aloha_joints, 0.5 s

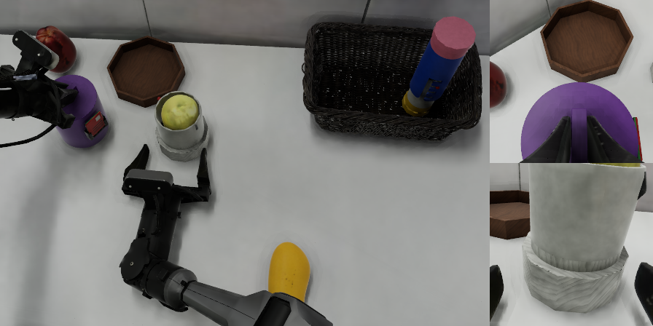R joints 65 171 -132 -98 68 119, 438 136 30, 99 -7 -12, -5 -99 12, 99. L joints 14 113 -77 -49 36 87, 491 307 125, 56 -36 -75, -57 -82 -3, 10. Camera 16 -16 951, 41 3 -91, 7 -100 0
[0.237, 1.977, -1.347, -0.855, 0.633, 1.516, 0.10, 1.128, 2.978, -2.298, -1.718, 1.187, 2.076, 0.99]

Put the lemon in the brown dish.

[0.236, 1.983, -1.339, -0.876, 0.646, 1.530, 0.32, 1.128, 2.978, -2.298, -1.718, 1.187, 2.076, 1.00]
